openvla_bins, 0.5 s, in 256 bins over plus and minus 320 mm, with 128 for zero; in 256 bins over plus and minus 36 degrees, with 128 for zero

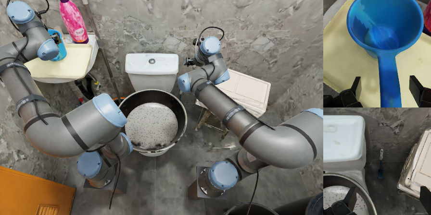R 196 -243 1037, -2 2 100, 100 0 1, 88. L -563 -298 907, -27 8 96, 85 -46 28, 69. Camera 1666, 1 -51 -86

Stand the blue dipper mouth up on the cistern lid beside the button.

128 128 128 128 128 128 255 128 130 132 128 128 128 203
